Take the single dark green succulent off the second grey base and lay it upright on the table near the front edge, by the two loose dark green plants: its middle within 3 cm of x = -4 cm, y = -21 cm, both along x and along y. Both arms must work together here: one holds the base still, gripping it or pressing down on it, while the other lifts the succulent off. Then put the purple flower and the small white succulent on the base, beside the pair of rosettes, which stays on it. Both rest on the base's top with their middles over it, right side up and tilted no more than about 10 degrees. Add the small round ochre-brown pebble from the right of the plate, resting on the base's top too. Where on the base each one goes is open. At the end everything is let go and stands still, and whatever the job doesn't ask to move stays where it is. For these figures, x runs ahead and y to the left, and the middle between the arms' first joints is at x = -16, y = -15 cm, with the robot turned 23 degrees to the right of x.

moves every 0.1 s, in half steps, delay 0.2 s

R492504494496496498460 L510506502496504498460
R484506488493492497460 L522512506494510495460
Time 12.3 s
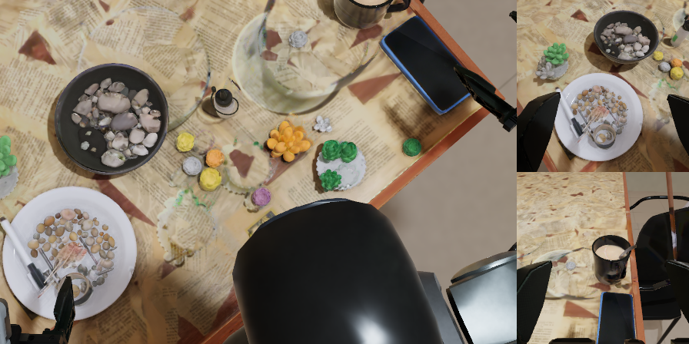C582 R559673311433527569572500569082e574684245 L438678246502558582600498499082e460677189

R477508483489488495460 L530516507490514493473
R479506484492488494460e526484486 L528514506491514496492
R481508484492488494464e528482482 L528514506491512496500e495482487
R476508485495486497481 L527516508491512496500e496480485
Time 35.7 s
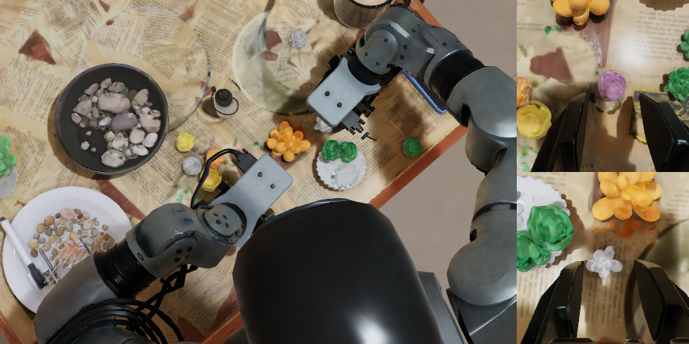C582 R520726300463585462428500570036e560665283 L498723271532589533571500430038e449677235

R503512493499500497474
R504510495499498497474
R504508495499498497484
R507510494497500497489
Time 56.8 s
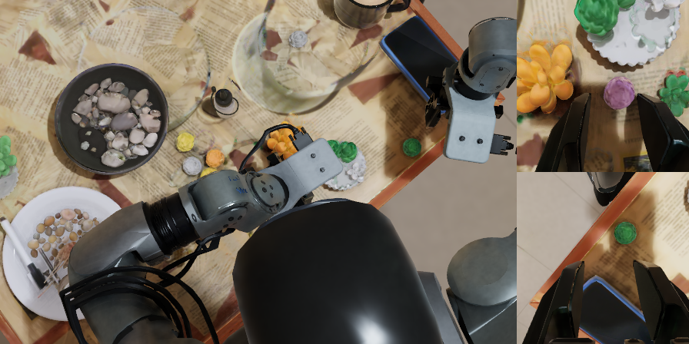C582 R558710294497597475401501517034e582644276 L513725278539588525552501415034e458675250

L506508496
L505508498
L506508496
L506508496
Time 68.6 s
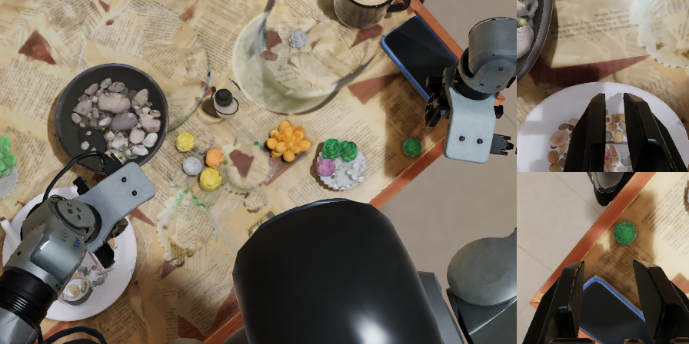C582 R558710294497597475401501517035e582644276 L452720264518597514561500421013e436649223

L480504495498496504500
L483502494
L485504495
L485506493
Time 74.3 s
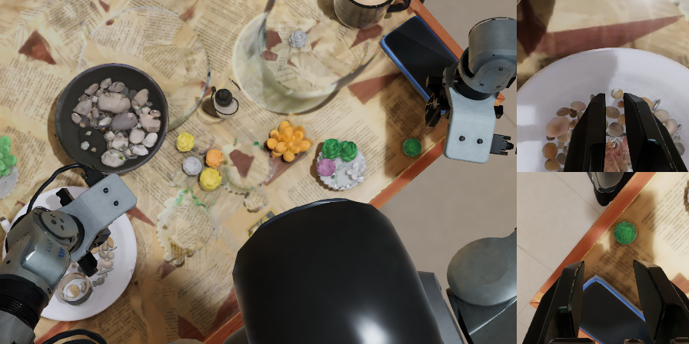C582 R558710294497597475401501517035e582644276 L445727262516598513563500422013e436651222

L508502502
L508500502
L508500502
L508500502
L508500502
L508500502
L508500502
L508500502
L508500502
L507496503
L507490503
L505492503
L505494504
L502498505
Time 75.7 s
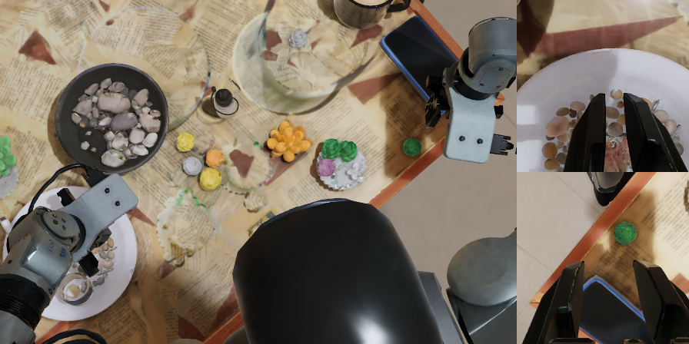C582 R558710294497597475401501517035e582644276 L445727262516598513562501422013e436651222

L500500504
L500502504
L502500505
L503500503
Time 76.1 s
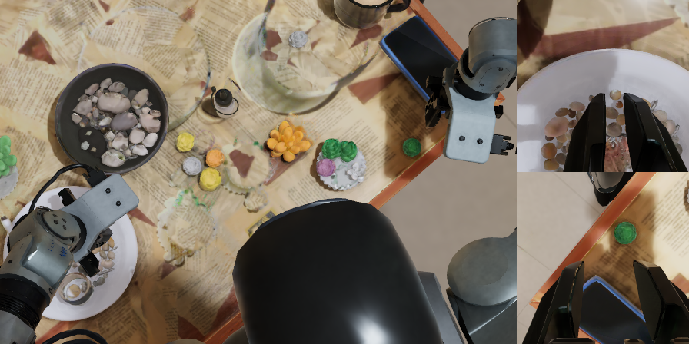C582 R558710294497597475401501517035e582644276 L445727262516598513562500422013e436651222

L505500503
L505500503
L505500503
L503500503
L504500502
L504500502
L504500502
L504500502
L504500502
L504500502
L504500502
L502488501
L502478501
L502480501
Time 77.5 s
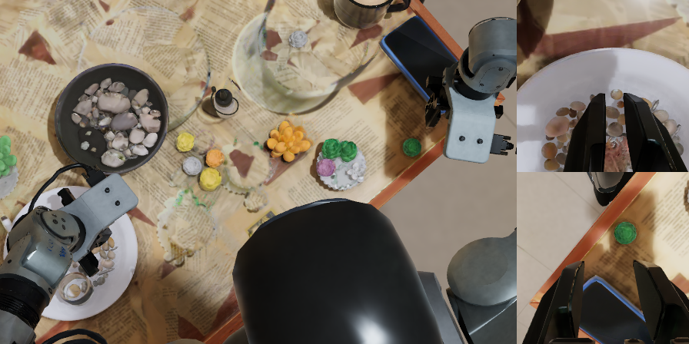C582 R558710294497597475401501517035e582644276 L445727262516598513562500422013e436651222

L496484505
L495492506
L492496507
L490498507
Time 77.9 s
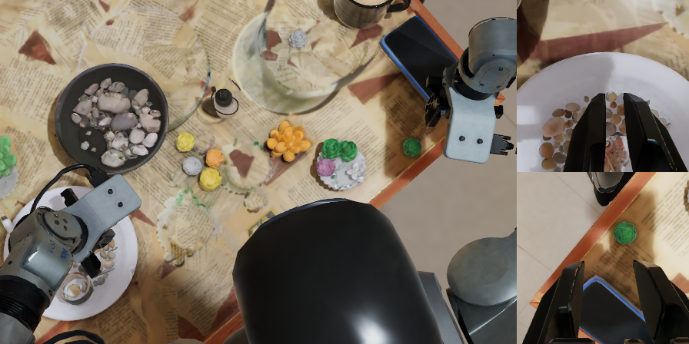C582 R558710294497597475401501517035e582644276 L447725261517598512561499421013e436651222

L491500505
L491500505
L493502506
L494502504
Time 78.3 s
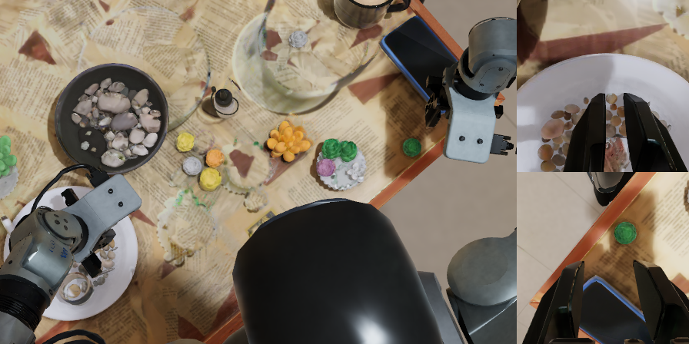C582 R558710294497597475401501517035e582644276 L447726261518598512561499421013e436651222

L494504504
L497504503
hold
hold
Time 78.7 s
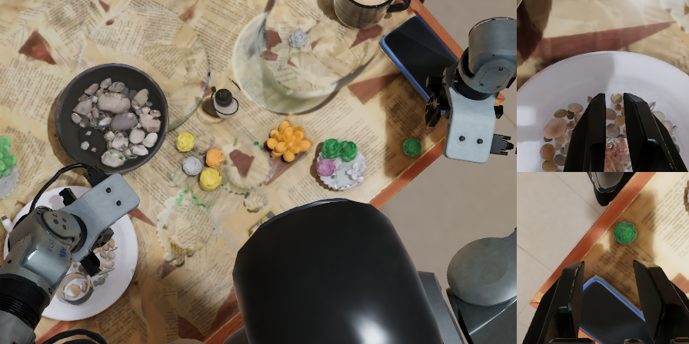C582 R558710294497597475401501517035e582644276 L446726262517598513562500422013e436651222

hold
hold
L502500501500502500487
L502500501500502500487
L500500500499500502494
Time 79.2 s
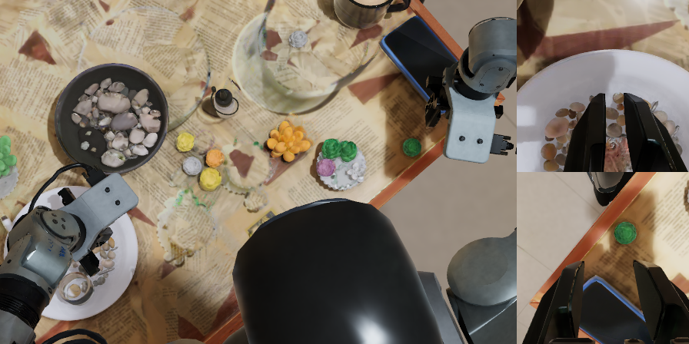C582 R558710294497597475401501517035e582644276 L446727262517598513562500422010e436651222

L502500501500500500494
L500500500500500500494
hold
hold
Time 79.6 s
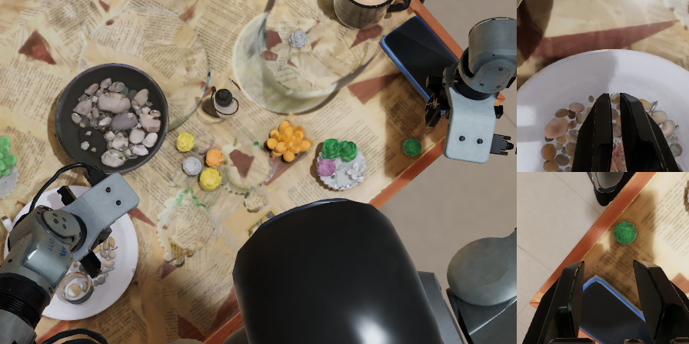C582 R558710294497597475401501517035e582644276 L446727262517598513562500422007e436651222

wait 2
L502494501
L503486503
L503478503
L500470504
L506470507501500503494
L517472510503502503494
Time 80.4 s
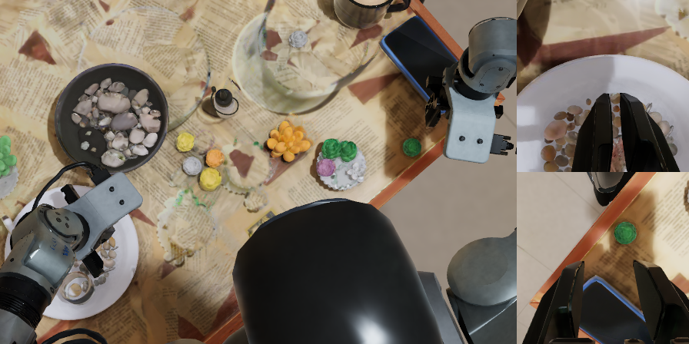C582 R558710294497597475401501517035e582644276 L447725262517598512561499421007e436651222

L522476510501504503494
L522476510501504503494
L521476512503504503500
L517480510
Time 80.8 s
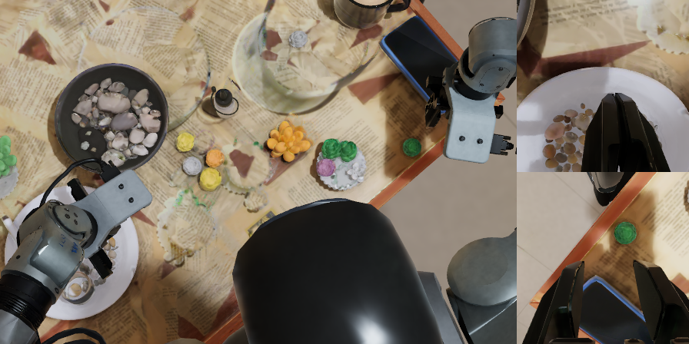C582 R558710294497597475401501517035e582644276 L451721262517598511559499419000e436650223

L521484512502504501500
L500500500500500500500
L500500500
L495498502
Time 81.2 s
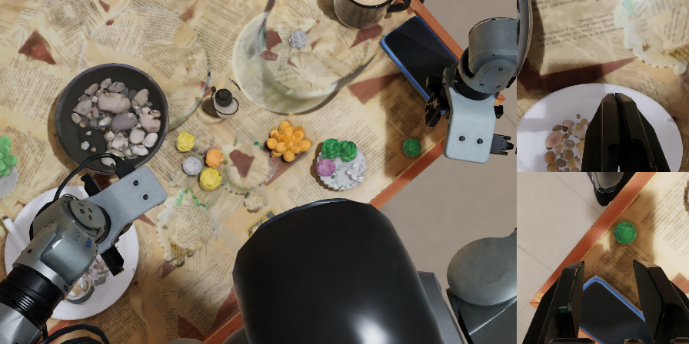C582 R558710294497597475401501517035e582644276 L455720263517598510556499417000e436650224

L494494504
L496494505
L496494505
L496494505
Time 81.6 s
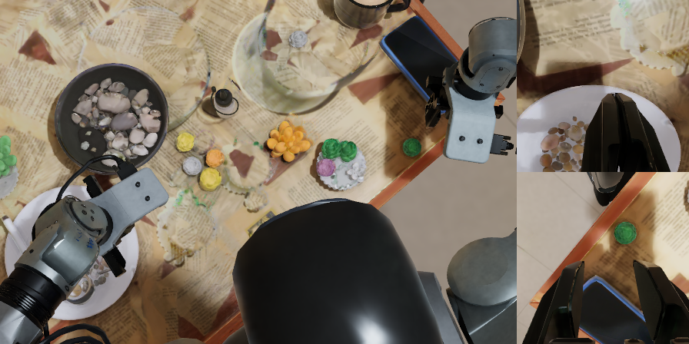C582 R558710294497597475401501517035e582644276 L455720263517598510557498418000e436650224

L489494504502498501530
L484494501502498501530
L479496502502496501520
L480498500
L481500498
L481498498501496503500
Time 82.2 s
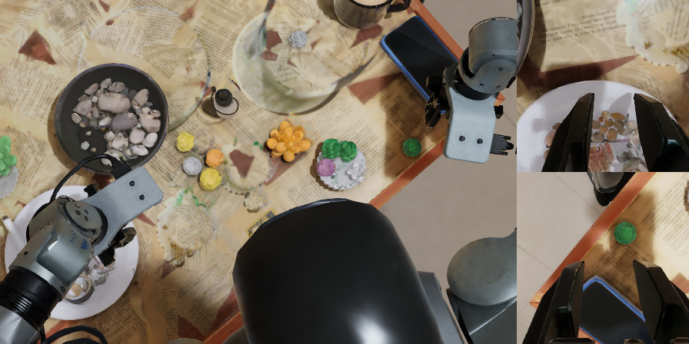C582 R558710294497597475401501517035e582644276 L453720263518598511558499418029e436649223

L484498497
L486500498
L487500499
L486500498
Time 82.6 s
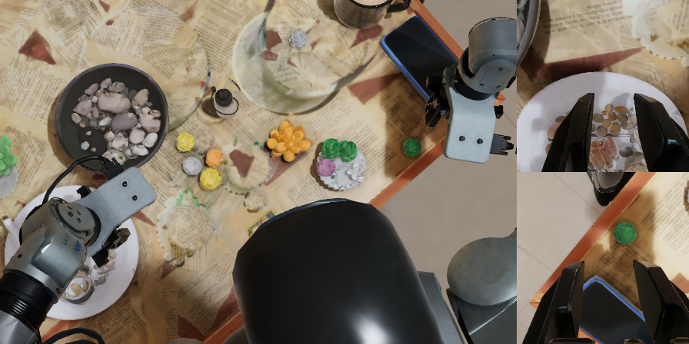C582 R558710294497597475401501517035e582644276 L452720263517598512559499419029e436649222

L484498497501496503500
L484500497
L486500498
L486498498
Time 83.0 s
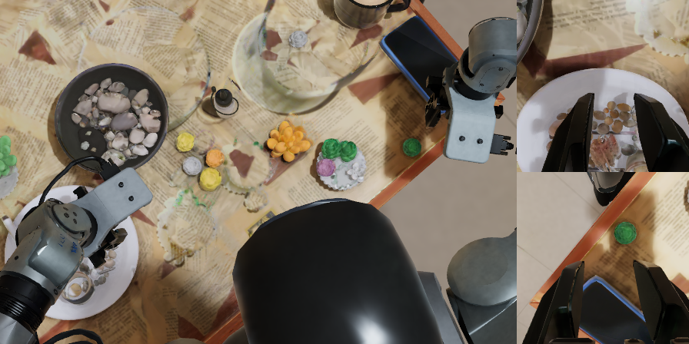C582 R558710294497597475401501517035e582644276 L451720262517598512559500420029e436648222

L486498498
L484500497499496502500
L484500497
L484500497
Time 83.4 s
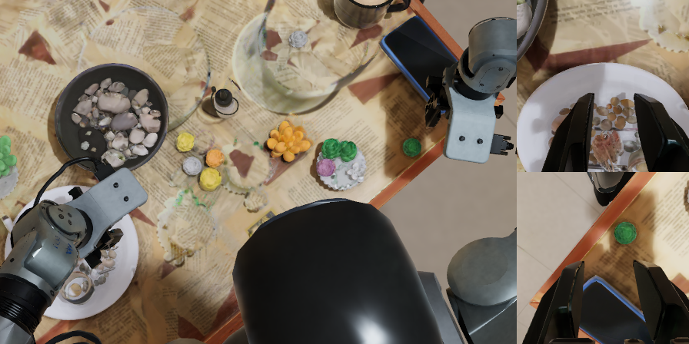C582 R558710294497597475401501517035e582644276 L449720263517598513560500420029e436648221

L488500497
L490500498
L490498498
L490498498
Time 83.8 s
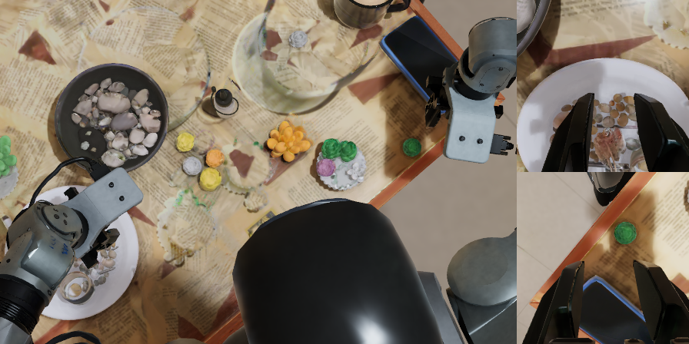C582 R558710294497597475401501517035e582644276 L448720262517598513561500421029e436648221

L492498498
L495500497
hold
hold
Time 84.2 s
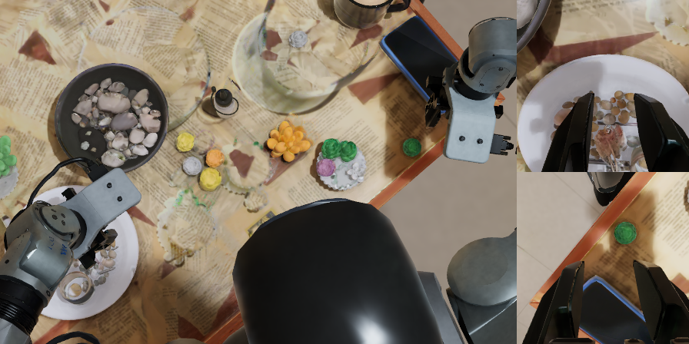C582 R558710294497597475401501517035e582644276 L447720262517598513561500421029e436648221

hold
hold
L501504498500486500483
L503508499500474500483
L505508498500470500491
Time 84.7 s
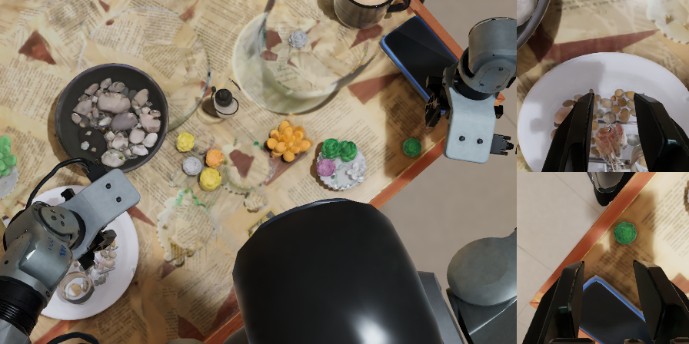C582 R558710294497597475401501517035e582644276 L447720262516598513562500421026e436648221

L510506502501476498500
L511508501501480498500
L510508502501484498500
L510506502501484498500
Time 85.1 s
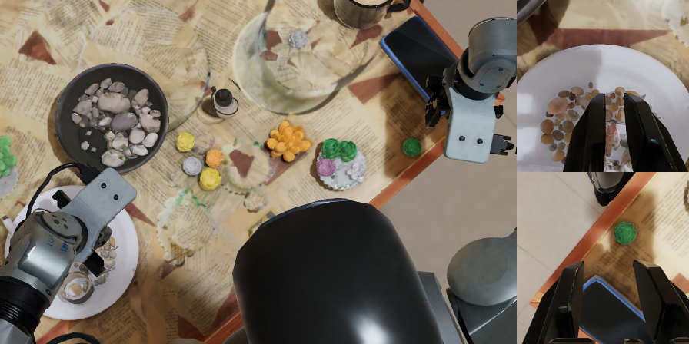C582 R558710294497597475401501517035e582644276 L446722261512598515575501433013e436649221

L510506502502484496500
L508504502500488496500
L507506503502492496500
L505506504501492498500
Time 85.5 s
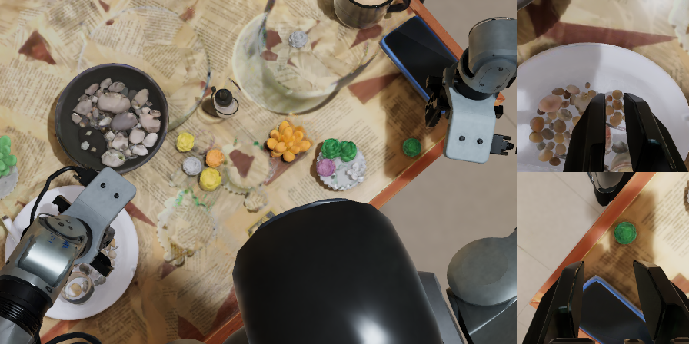C582 R558710294497597475401501517035e582644276 L447723261511598516580501440013e436649221

L505506503501492498500
L505506503501494498500
L505508503501494498500
L505508504501494498500
